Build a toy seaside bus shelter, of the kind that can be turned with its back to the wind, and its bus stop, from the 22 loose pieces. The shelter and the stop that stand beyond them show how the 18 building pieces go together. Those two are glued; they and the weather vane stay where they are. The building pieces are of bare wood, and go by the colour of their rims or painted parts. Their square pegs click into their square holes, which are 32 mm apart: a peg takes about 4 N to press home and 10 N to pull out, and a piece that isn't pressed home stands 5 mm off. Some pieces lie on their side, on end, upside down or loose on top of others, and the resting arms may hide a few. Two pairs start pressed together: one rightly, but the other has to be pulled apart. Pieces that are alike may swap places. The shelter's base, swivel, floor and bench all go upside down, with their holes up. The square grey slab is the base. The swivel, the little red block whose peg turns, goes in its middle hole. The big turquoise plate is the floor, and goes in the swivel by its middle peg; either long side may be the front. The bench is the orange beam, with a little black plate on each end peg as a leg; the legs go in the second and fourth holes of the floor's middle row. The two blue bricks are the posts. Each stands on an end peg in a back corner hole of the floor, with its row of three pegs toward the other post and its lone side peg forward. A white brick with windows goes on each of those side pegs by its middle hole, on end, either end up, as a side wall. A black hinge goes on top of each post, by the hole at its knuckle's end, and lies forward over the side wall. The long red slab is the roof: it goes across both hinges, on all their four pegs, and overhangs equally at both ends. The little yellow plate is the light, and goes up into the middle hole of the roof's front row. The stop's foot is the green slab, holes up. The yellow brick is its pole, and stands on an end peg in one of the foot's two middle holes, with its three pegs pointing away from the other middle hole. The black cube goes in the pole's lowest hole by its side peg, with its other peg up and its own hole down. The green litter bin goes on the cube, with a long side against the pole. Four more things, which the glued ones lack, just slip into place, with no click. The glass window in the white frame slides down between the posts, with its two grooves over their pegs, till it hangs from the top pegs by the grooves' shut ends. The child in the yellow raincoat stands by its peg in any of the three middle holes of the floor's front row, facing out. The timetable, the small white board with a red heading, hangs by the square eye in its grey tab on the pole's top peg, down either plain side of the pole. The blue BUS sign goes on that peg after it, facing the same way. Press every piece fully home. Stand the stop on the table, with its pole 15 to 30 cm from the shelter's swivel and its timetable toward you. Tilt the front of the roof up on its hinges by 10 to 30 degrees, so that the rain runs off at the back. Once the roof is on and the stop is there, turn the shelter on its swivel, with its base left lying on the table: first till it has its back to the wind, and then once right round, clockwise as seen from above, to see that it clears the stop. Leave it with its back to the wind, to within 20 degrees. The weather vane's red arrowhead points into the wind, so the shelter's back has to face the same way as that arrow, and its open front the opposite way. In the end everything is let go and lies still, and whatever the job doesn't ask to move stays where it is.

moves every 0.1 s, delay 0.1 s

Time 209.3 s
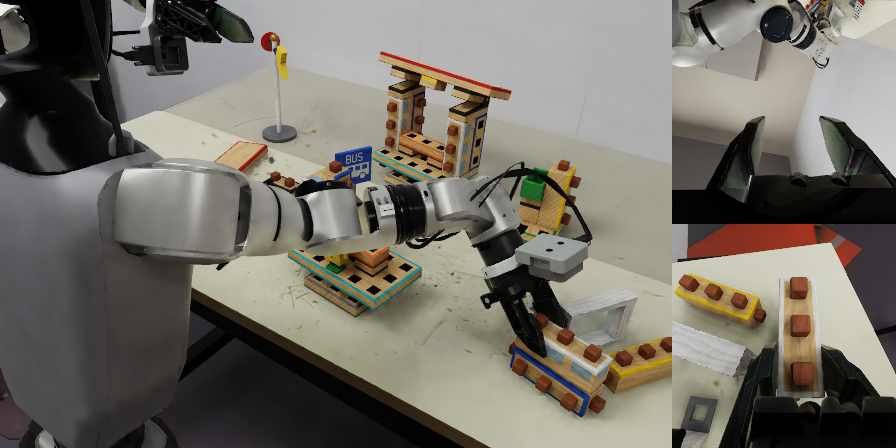C534 R563621373544570444423498437031e500586385 L474550422575526439555527579049e403552436

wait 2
R499503500
R499506500
R498508500
R497511501
R498509500
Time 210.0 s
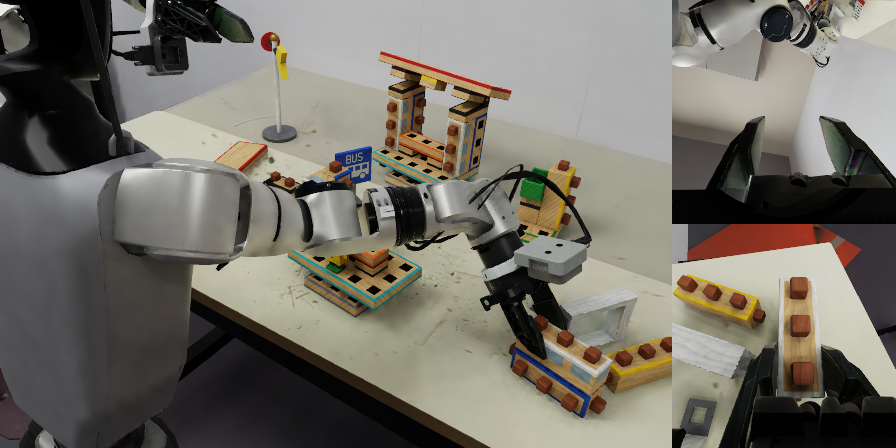C534 R563621373545569443422499437031e500586385 L474550422575526439555527579049e403552436

R497508501
R497506501
R497506501
R497506501
R497506501
R497506501
R497506501
R497506501
R497506501
R497506500
R497506501
R497506501
R498503500
R499499500
R499496500500500500490
R500493500
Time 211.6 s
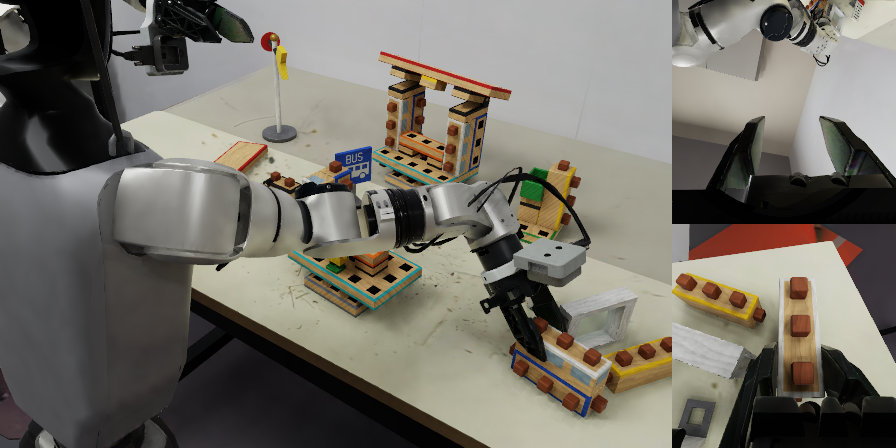C534 R563622373545569444423499437031e500587385 L474550422575526439555527579049e403552436

R500493500
R502494500
R503493500
R502494501
R502494500
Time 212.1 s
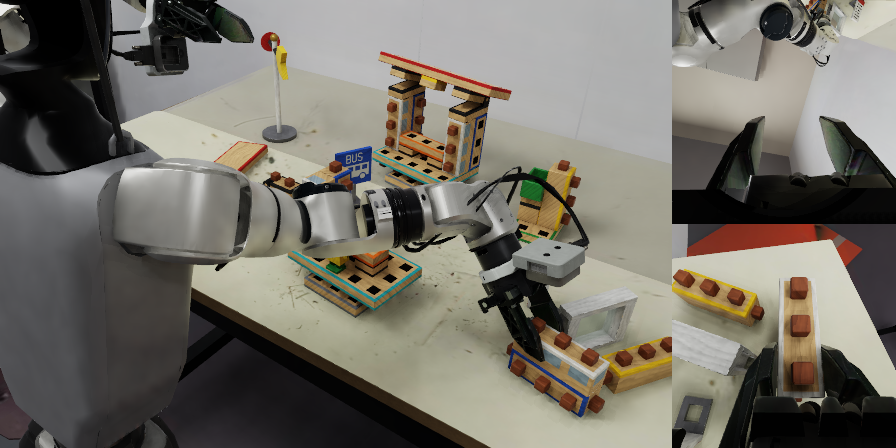C534 R562622373545570444423498436031e500587385 L474550422575526439555527579049e403552436

R503493500
R503494501
R502496502
R501497501
hold
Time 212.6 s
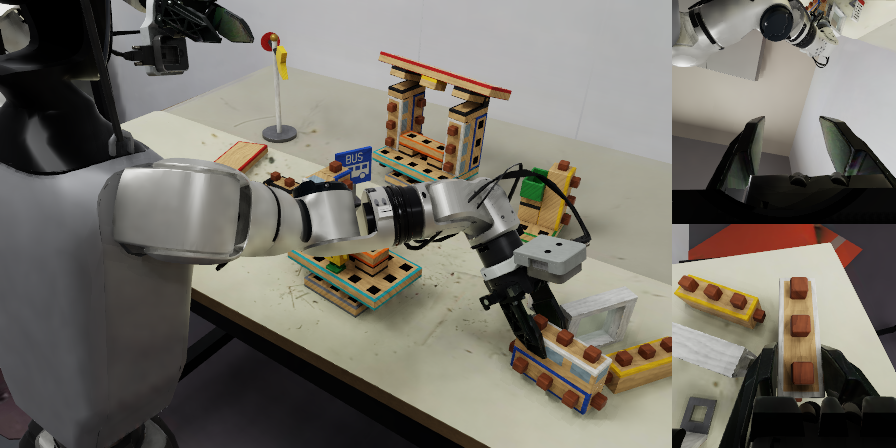C534 R563621373545569444423499437031e500587385 L474550422575526439555527579049e403552436

hold
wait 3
R500503501
R499506500
R499507500
R499509499500500501490
